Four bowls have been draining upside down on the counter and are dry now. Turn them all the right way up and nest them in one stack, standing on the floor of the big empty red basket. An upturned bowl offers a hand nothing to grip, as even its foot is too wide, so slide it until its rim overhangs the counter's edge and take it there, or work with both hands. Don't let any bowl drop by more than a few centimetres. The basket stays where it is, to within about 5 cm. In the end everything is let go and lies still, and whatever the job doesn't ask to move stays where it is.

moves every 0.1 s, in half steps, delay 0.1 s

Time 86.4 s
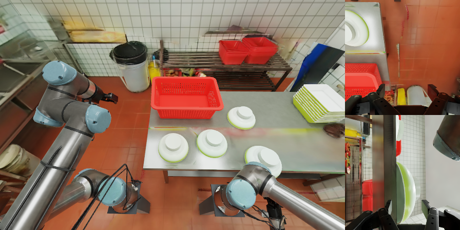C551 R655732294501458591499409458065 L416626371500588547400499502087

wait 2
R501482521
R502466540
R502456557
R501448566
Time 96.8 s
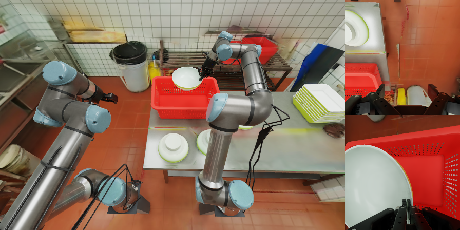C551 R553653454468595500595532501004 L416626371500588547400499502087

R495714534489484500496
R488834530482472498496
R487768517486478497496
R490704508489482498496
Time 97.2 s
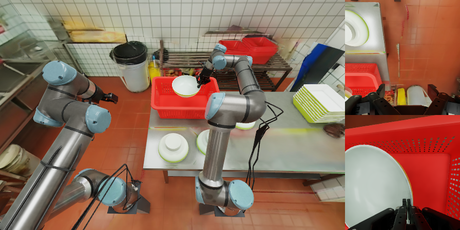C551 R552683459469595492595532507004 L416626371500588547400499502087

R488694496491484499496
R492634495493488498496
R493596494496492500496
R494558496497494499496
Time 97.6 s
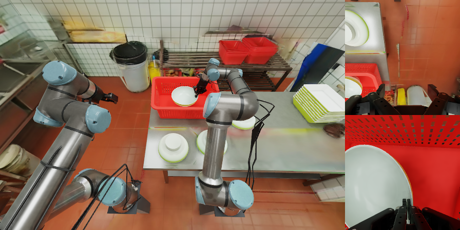C551 R551703459470594487594532512004 L416626371500588547400499502087

R496530495
R497514497
R499508496
R499504498
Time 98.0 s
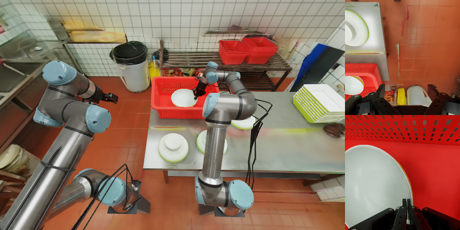C551 R551707459470595486594531513004 L416626371500588547400499502087

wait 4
R500500500
R500502500
R500504500
R500506500
R500506500
R500506500
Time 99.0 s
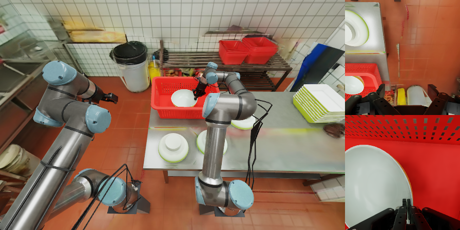C551 R551707458471595486594531513004 L416626371500588547400499502087

R500506500
R500508500
R500508500
R500506500
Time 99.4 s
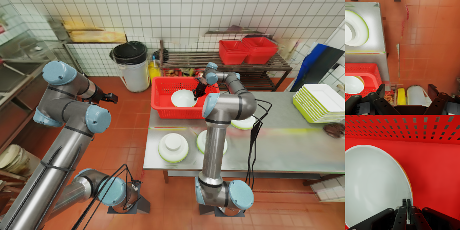C551 R551708458471595486594531513004 L416626371500588547400499502087

R500506500
R500506500
R500506500
R500506500
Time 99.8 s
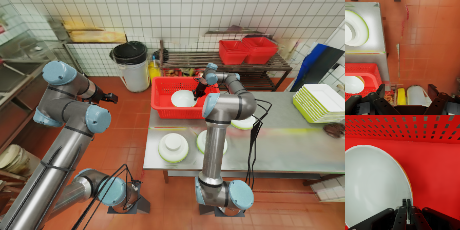C551 R551709458471595486594531513004 L416626371500588547400499502087

R500504500
R501506502
R501506502
R501506502
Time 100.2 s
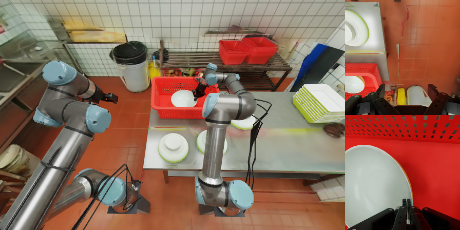C551 R551710458471595486594531513004 L416626371500588547400499502087

R500506500
R500504500
R500506500
R500506500
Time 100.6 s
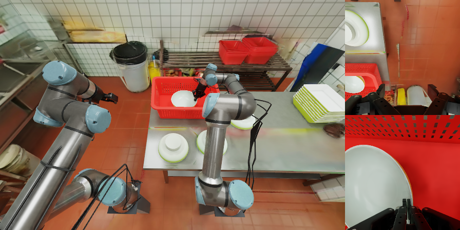C551 R551710459471595486594531513004 L416626371500588547400499502087

R500508500
R500508500
R500500500
R500500500
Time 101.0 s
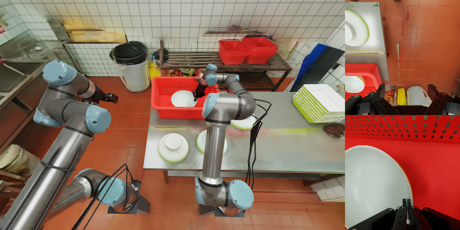C551 R551711459470595486594531513004 L416626371500588547400499502087

R500498500
R501496502
R501496502
R501496502500500500540
R501496502500500500540
R501496502500500500540
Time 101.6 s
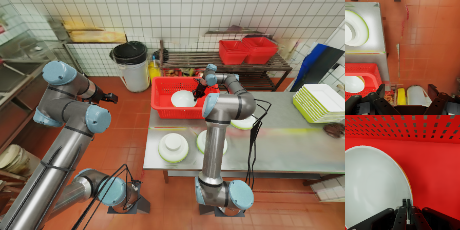C551 R551711459470594486594531513004 L416626371500588547400499502087

R502496499500500500540
R502494499500500500537
R502494499500500500522
R505484502500500500507
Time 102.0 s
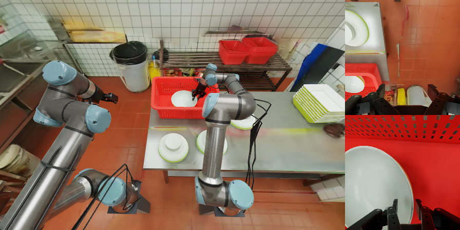C551 R551711459470594486594531513044 L416626371500588547400499502087

R510474503
R515454507
R521440509
R518418508499516496500
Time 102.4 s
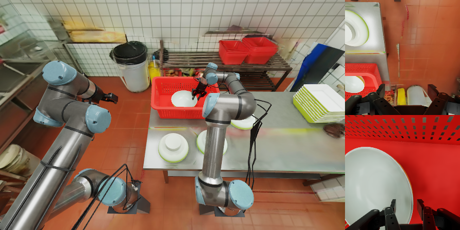C551 R552707459470594486594532513047 L416626371500588547400499502087

R513400506495530493500
R510388503492544490500
R505380502490554489500
R504376500490558489500
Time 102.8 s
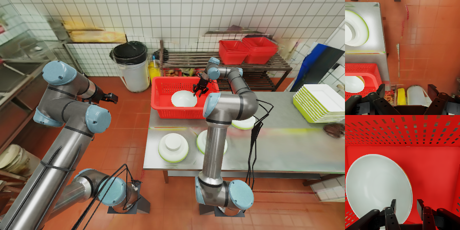C551 R553696460471595487596529500047 L416626371500588547400499502087

R503374501489562487500
R500374500489562487500
R500374500487562488500
R500374500487562488500
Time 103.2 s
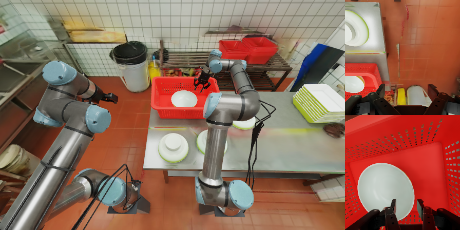C551 R554681460473596489594523474047 L416626371500588547400499502087

R500374500488562490500
R499372498489564487500
R499372498489564487500
R499382498490558489500
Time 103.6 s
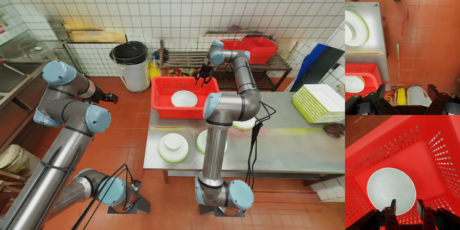C551 R554666461475597491585517450047 L416626371500588547400499502087

R499390498490554489500
R499414498493544492500
R500434500493534494500
R500456500496524495500
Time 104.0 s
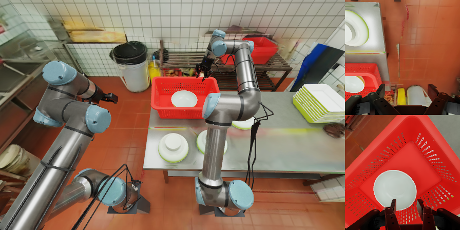C551 R554653460478597492573511432047 L416626371500588547400499502087

R500474500497514497500
R500488500497508499500
R500496500
hold
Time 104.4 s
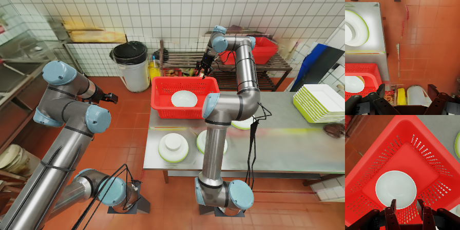C551 R554650460478597492569510428047 L416626371500588547400499502087

hold
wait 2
R504502500500502500500
R518508504499512498500
R539520507496526495500
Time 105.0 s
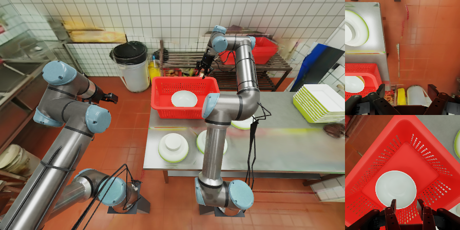C551 R554651460478597492568509427047 L416626371500588547400499502087

R564530511495544493500
R588540514492562490500
R610552515491578488500
R628560512489590487500
